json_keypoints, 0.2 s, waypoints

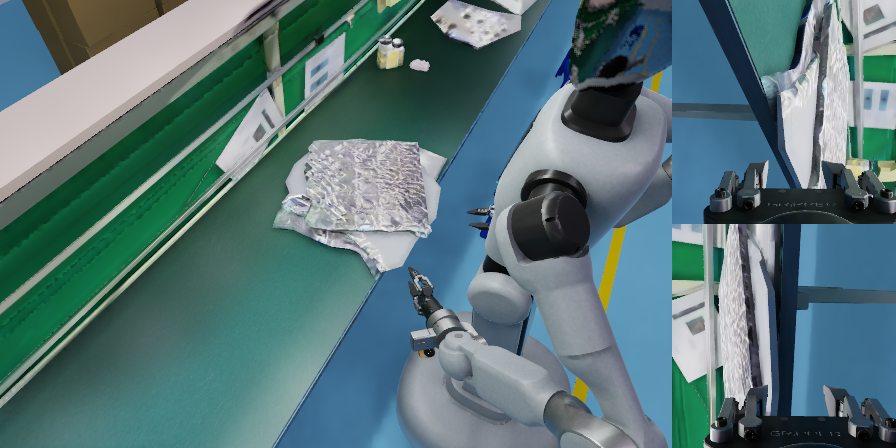R 154 -224 36, 94 10 -34, -34 -3 -94, 49. L 225 79 55, 68 -66 -33, 23 -23 95, 49. Camera 47 786 1119, 32 -55 -77, -86 -50 0
{"right": {"points": [41.9, -236.0, 77.4, 165.9, -223.1, 69.2, 142.4, -225.5, 3.8]}, "left": {"points": [143.3, 157.4, 94.4, 233.0, 70.7, 88.0, 216.8, 86.3, 22.6]}}

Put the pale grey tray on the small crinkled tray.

{"right": {"points": [42.1, -235.7, 78.1, 166.2, -222.9, 69.9, 142.3, -225.3, 4.1]}, "left": {"points": [141.7, 159.7, 91.5, 231.4, 73.0, 84.0, 214.5, 89.4, 18.2]}}
